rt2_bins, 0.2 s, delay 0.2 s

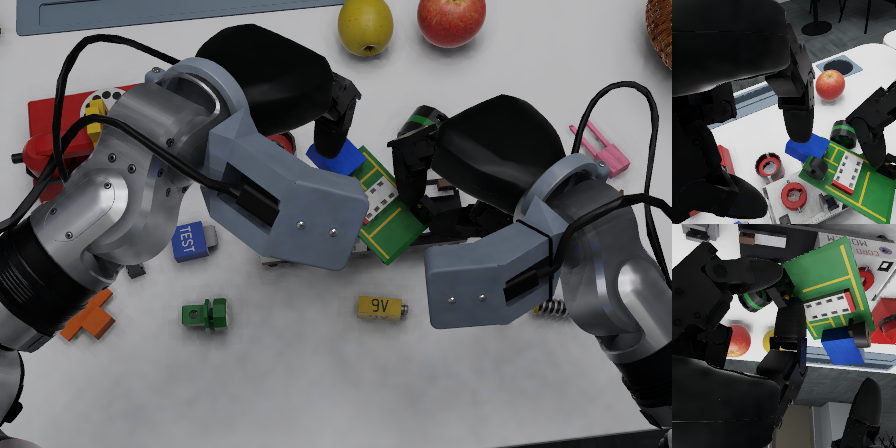R 286 -64 153, -1 29 -96, 76 62 18, 18, tips 5 72 126, 4 97 121, -41 42 60. L 297 37 215, -21 -5 -98, -62 78 9, 49, tips 3 -56 120, -2 -119 127, -40 -49 61. Camera 54 30 776, 34 -3 -94, -8 -100 0

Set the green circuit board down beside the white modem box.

0 121 130 129 129 127 133 254 128 128 128 128 128 128 128 128 128 128 128 128 128 128 128 133 128 128 128 128 128 128 128 128 128
